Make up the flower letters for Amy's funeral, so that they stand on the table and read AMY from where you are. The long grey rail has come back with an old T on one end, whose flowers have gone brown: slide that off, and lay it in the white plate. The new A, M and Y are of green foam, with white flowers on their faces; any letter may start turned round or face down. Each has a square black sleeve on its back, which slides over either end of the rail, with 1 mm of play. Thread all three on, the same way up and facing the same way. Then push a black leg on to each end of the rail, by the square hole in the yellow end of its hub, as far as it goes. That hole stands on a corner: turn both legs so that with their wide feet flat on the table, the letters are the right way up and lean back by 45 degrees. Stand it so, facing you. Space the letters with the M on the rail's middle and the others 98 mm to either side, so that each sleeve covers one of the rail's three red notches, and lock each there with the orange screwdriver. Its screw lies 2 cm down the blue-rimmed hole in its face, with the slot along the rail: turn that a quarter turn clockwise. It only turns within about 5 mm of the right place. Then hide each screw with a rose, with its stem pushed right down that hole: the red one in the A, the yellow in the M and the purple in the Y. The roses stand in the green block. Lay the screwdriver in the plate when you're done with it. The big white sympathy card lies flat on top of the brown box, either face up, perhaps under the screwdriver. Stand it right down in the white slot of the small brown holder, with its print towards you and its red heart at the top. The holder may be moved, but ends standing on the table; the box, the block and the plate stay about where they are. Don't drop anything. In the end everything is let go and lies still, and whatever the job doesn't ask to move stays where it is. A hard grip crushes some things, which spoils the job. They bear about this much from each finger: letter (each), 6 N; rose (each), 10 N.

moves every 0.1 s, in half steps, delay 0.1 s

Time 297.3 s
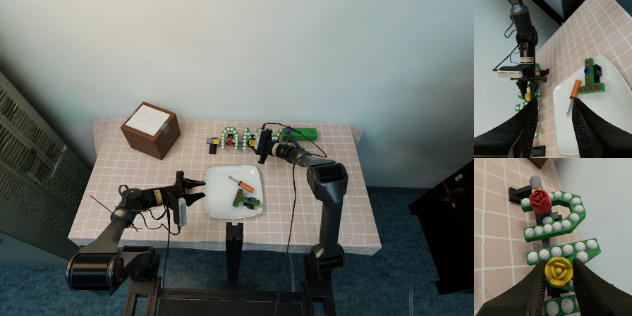C557 R519738421434547558519435574026 L479707351587531539499580440034

R505502506
R504502504
R504502504
R503502503
hold
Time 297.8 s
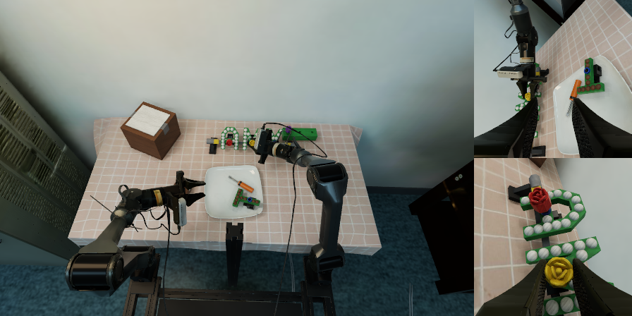C557 R519738421434548559519435574026 L479707351587531539499580440034

hold
hold
hold
R500504506
R501508510
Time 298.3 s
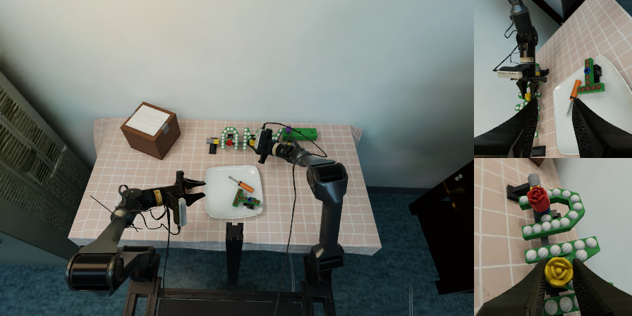C557 R520739421435548559519435574026 L479707351587531539499580440034

R501510513
R499510511500500500500
R501506507
hold
